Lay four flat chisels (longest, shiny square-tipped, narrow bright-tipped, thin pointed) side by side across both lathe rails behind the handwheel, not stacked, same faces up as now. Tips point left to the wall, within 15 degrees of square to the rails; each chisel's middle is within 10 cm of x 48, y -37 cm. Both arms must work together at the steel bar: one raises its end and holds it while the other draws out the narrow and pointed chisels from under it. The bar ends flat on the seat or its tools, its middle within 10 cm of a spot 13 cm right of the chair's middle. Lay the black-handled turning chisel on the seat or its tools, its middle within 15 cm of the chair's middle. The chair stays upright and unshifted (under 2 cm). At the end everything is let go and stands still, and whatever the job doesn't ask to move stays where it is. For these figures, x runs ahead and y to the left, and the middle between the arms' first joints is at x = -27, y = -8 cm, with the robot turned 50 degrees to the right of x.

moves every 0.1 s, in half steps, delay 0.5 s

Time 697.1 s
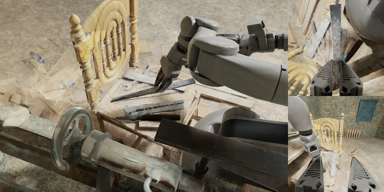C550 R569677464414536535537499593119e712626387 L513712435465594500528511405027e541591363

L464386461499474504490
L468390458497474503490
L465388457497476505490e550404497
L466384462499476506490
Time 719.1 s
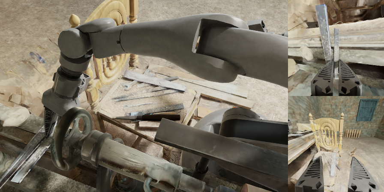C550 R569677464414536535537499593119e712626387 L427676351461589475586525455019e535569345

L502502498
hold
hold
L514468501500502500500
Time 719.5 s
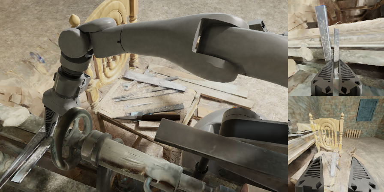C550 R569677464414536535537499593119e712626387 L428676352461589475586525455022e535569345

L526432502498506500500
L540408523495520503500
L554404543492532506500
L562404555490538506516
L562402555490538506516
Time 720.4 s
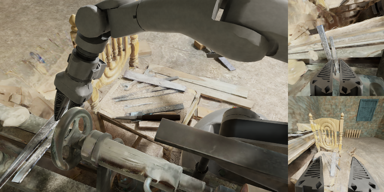C550 R569677464414536535537499593119e712626387 L439661357457587478577523440029e542550338

L499494504
L497496503
hold
hold
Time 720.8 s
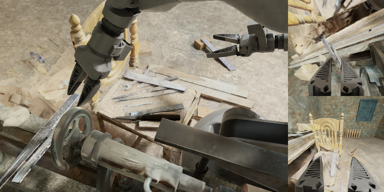C550 R569677464414536535537499593119e712626387 L449646366450585483562521424041e553535335

hold
hold
hold
hold
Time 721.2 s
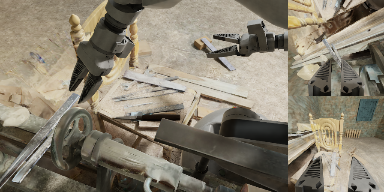C550 R569677464414536535537499593119e711627387 L450644367450585484560521423041e554534334

R498514502e495510503
R487554503495502497500e485536511
R471602502492504492500e469570522
R453640500488504489500e450596532
R435658498489500485500e434610540
R421658497491498484500e420612548
R415644497495498485500e413602550
R418620502499498485500e415584549
R431586505503496488500e427564541
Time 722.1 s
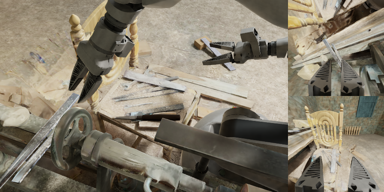C550 R566692465416542535539502592119e707635390 L450644367449585484560521423041e554534334

R452548506502496492500e451538528
R476518505e477518513
R491502502
hold
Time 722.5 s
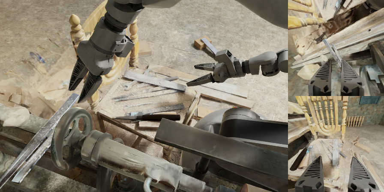C550 R553725463422554532539503592119e693654398 L450644367449585484560521423041e554534334

hold
hold
R498514498500500500471
R498526498500500500471
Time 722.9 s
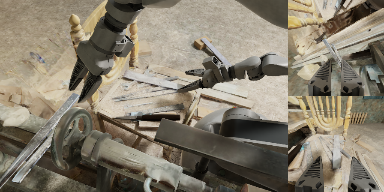C550 R546734464424557531538501593119e685662403 L450644367449585484560521423041e554534334

R498518500500500500489
R498514500502500500484
R496514499502500500482
R498514500500500500492
R498508502
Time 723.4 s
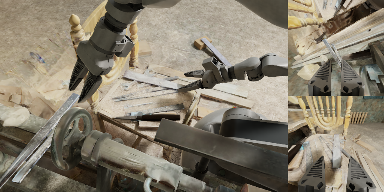C550 R546736464424558531538501593094e684662403 L450644367449585484560521423041e554534334

R498506502500500502493
R498508502500500502493
R498508502
R498508502
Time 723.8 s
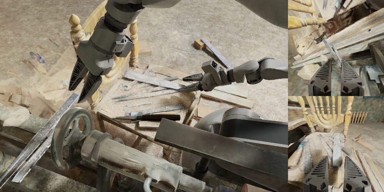C550 R546739464425558531538500593069e684663403 L450644367449585484560521423041e554534334

R498506502
hold
hold
hold
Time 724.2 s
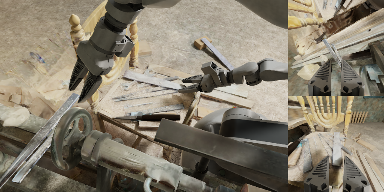C550 R546741464424558531538500593062e683663403 L450644367449585484560521423041e554534334

hold
R500500500500500500460
R500500500500500500460
R500500500500500500460
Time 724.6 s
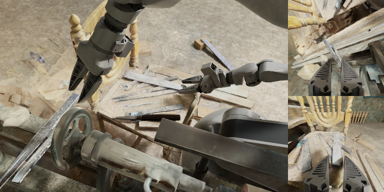C550 R546743464424558531538500593062e683663403 L450644367449585484560521423041e554534334

R500500500500500500461
R500500500500500500461
R500500500500500500461
R500488502499500496490
R499476504498498491490
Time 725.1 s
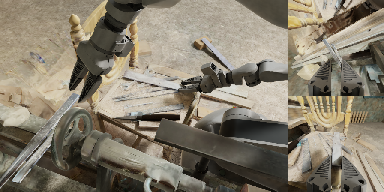C550 R545742464424558531538500593040e683663403 L450644367449585484560521423041e554534334

R499464514496496489490
R501456525495492487490
R501456533497490487490
R500458537498488489490
R499466533499490494490
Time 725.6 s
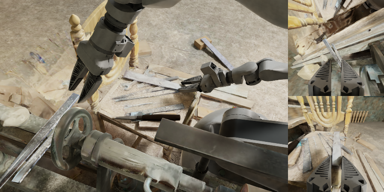C550 R546741464425559530537500593040e682664404 L450644367449585484560521423041e554534334

R496472528501492496490
R494482517
R494488509
R495490505
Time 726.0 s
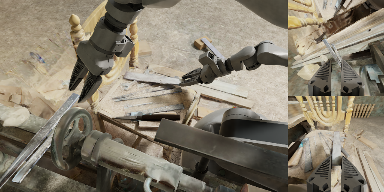C550 R547735468430568523532501595040e680666410 L450644367449585484560521423041e554534334

R495492503
R495492503
R497492503
R497494503
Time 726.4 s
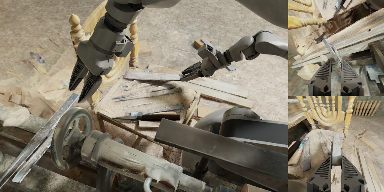C550 R547732472431570519528501596040e677668417 L450644367449585484560521423041e554534334

R498496502
hold
hold
hold
hold
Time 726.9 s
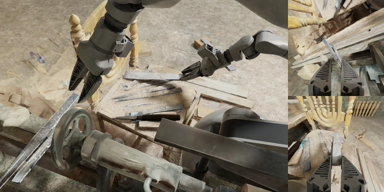C550 R546731472431570520528500596040e677668417 L450644367449585484560521423041e554534334

L500504502498502500500e498502502
L497516514496508499500e492510508
L497534532492514500500e483522519
L495554550488520499500e473536527
L498574563486524499500e467550536
L506594575484530498500e464562541
L517610590482536498500e463576547
L528626603482538496500e462590551
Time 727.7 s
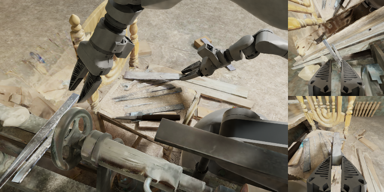C550 R546731472431569520528500596040e677668418 L449646369449584484557520420041e553536336

L543638612485538495500e466600552
L558648617487540495500e470610551
L575654621489540495500e479618549
L594658619491540494500e488624546
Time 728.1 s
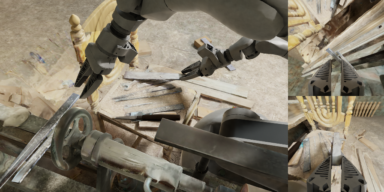C550 R546731472431569520528500596040e677668418 L448659384444582486540512409041e547546343

L607656616494538492500e497626542
L617648608495534493500e506626538
L624640597497530493500e515624534
L630632587500526492500e522620530
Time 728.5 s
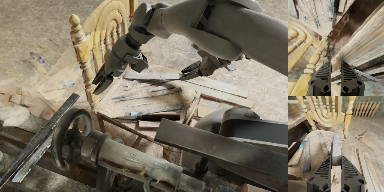C550 R546731472431569520528500596040e677668418 L455683409441581495512502401041e541565353

L629620574500522492500e529612525
L624606561501518494500e534602520
L614592548501514494500e538592515
L602578537501510494500e537580510
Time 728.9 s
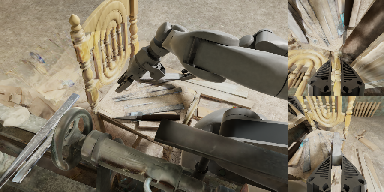C550 R546731472431569520528500596040e677668418 L471706431442581506489499401041e540586360

L590568526499508494500e535566508
L576554517499506494500e529552507
L555540510e522536503
L532524503e514522501
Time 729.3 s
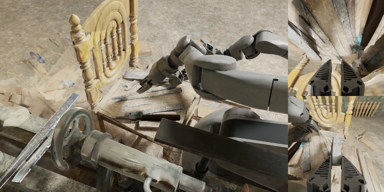C550 R546731472431569520528500596040e677668418 L496729450446582517471501404041e545609365

L516512500e506510499
L506504499
hold
hold
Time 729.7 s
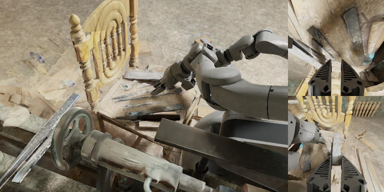C550 R546731472431569520528500596040e677668418 L511740456449584521466503406041e551621367

hold
L500504502
L500506502
L501508504
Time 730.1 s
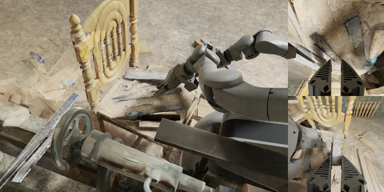C550 R546731472431569520528500596040e677668418 L514742456450584521466503406041e553624367

L501506504
L502504502
hold
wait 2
L502504502
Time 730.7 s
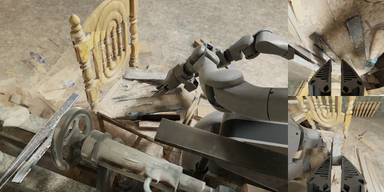C550 R546731472431569520528500596040e677668418 L514743456450584520467503406041e554624368

L502506500
L502506500
L500506500
L500506500
L500500500
L500500500
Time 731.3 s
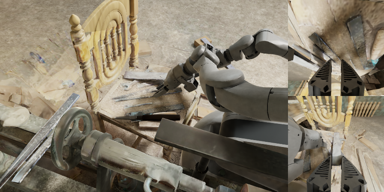C550 R546731472431569520528500596040e677668418 L514744456450584520466503406041e555624368

hold
hold
L500502498
L501504496
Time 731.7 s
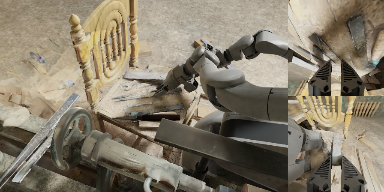C550 R546731472431569520528500596040e677668418 L514745457450584521466503406041e555625369

L502506492
L502508490
L503504488501494496500
L506506483500486492500
L507506479498482489495
L507504477498482489495
L507504477498482489500
L507504477496482489500
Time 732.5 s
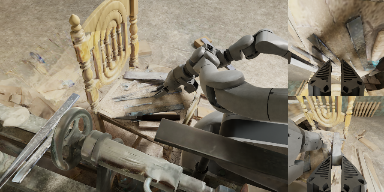C550 R546731472431569520528500596040e677668418 L514745456450584521466503406041e555625368

L505504477496482489500
L507504477498484489500
L507504477498484489500
L507504477496484491500e501490506
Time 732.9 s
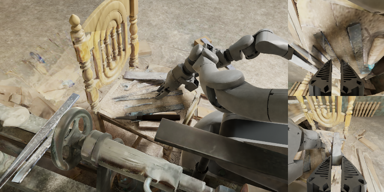C550 R546731472431569520528500596040e677668418 L516745453454587516476505403037e555625368

L506504483497488493500e504488509
L506502481497490493500
L504502480497488493500
L505504479497488493500
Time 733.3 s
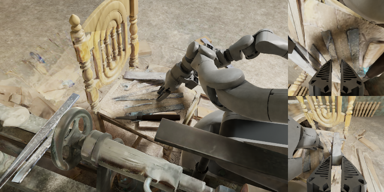C550 R546731472431569520528500596040e677668418 L517745450458590510487505401037e555624368

L504496484497492495500
L501490488
L498490498500498498510
L497494505500498500510
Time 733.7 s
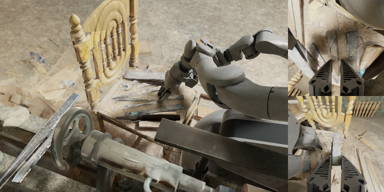C550 R546731472431569520528500596040e677668418 L517745448461592507494505400036e555623369

L496496507500498500506e510482519
L502498511e510482519
L491490512
L496494509
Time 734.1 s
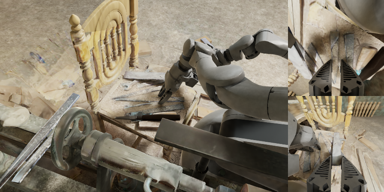C550 R546731472431569520528500596040e677668418 L518745445464593504499504400038e554622369

L498496510
L498498510
L501498506
L503500503
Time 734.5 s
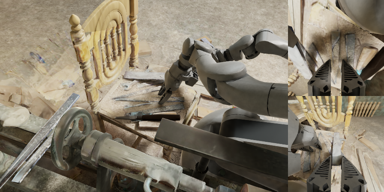C550 R546731472431569520528500596040e677668418 L518745446464593503500503400046e556620371

hold
hold
hold
hold
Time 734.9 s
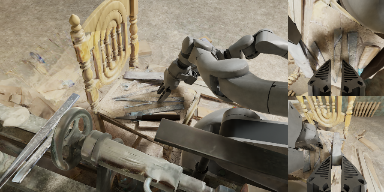C550 R546731472431569520528500596040e677668418 L517744448464593503500504400046e557620373

hold
L500502498
L501504494
L502504492
L499502494
L497504495
L497504495
L497504497
L496504499
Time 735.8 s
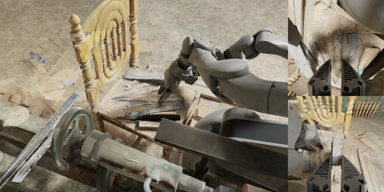C550 R546731472431569520528500596040e677668418 L518744448465593504500504400046e557620373

L498504500
L498504498
L500500500
hold
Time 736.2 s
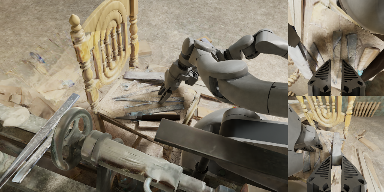C550 R546731472431569520528500596040e677668418 L518745447465594504500504400046e557620372

L498498498
hold
hold
hold
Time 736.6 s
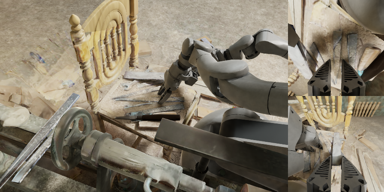C550 R546731472431569520528500596040e677668418 L518745447465593504500504400046e557620373

L497500497500498500460
L496500499500498500460
L498500500500500500473
L500500502500500500476
L500498502500500500476
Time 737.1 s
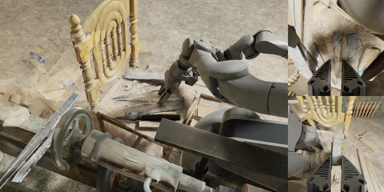C550 R546731472431569520528500596040e677668418 L518745448465594504500504400046e557620372

L502500502500500500476
L503468488
L502436474500496500490
L480406461502486502490
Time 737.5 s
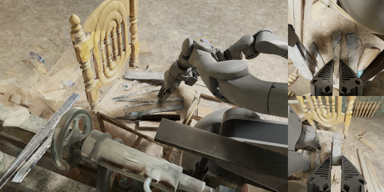C550 R546731472431569520528500596040e677668418 L518745447465593503500504400024e557620372

L469396454501478504490
L465394453501474504490e458406485
L461390454501472506490e472382498
L449378462502472511490
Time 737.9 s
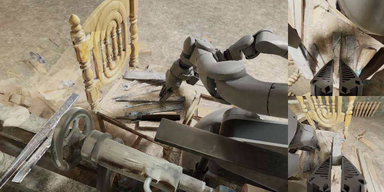C550 R546731472431569520528500596040e677668418 L520742446465594503500503400024e554618370

L453378465502474509490
L460384458501474506490
L458384458502474509490
L458384458502474509490
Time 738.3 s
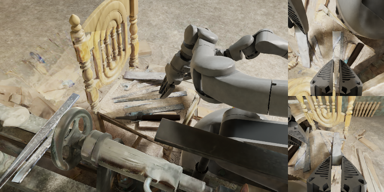C550 R546731472431569520528500596040e677668418 L518724435466594497515502401024e543606363

L461386456500472508490e521394490
L463384457500472508490e529396490
L461380463502474509490
L462384461502474509490
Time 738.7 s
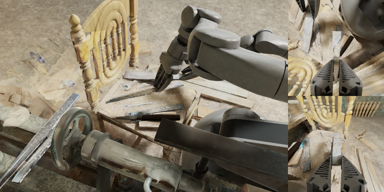C550 R546731472431569520528500596040e677668418 L512702427464593490533503406024e541585362

L463388453501474506490
L465386455501474506490
L464382459502474509490e561416495
L467390464502476509490
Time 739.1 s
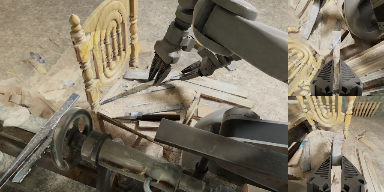C550 R546731472431569520528500596040e677668418 L507682417464592483551504414024e545565359

L467394472502480509490
L481438483501488504490e545464508
L490470500e525484508
L495490505
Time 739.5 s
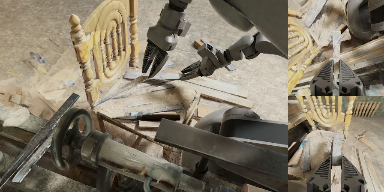C550 R546731472431569520528500596040e677668418 L502661406466591475566504425024e552549356

L497496503
L497498503
L497496503
L498498502
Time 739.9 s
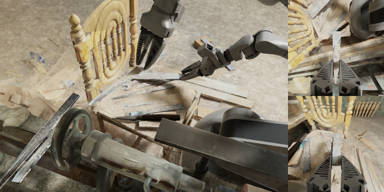C550 R546731472431569520528500596040e677668418 L498647401466590472574507434024e561539356

hold
hold
hold
hold
L470510489502496498490e488510499
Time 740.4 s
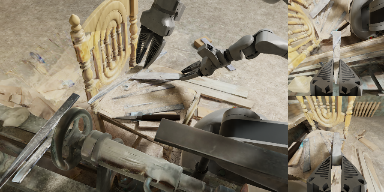C550 R546731472431569520528500596040e677668418 L497646401466590472574508433024e562539357

L397540458507486497490e456534488
L314578407513476499490e420564474
L270612346516472502490e401588457
L278624301513470505490e403598448
L324610299507476506490e421594451
L397576356503484503490e450568466
L464536441502494500490e479532485
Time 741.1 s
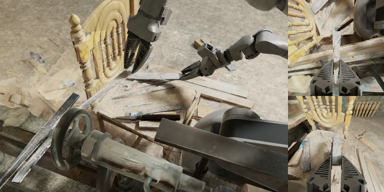C550 R546731472431569520528500596040e677668418 L482650395467590473578510438024e556544355

L496514491
L502506500
L502504500
L502504500
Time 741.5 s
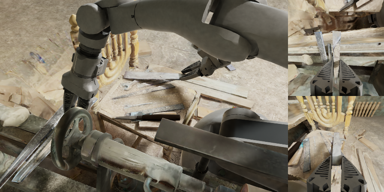C550 R546731472431569520528500596040e677668418 L441671358467590473587518454024e540559347

L504504501
hold
hold
hold
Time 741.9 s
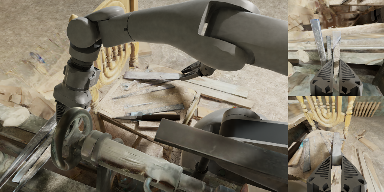C550 R546731472431569520528500596040e677668418 L438673353467590473587518455024e538562345

hold
L500502500
L500506500
L500508500
L500508498
L498506500
L498506500
L500506500
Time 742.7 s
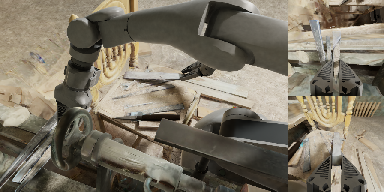C550 R546731472431569520528500596040e677668418 L438674354467591473587518455024e538563345

L500506500
L500506500
L500506500
L500500500
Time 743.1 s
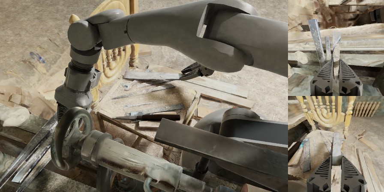C550 R546731472431569520528500596040e677668418 L438676354468591473588518455024e537563345

hold
hold
hold
L500500500500500500514
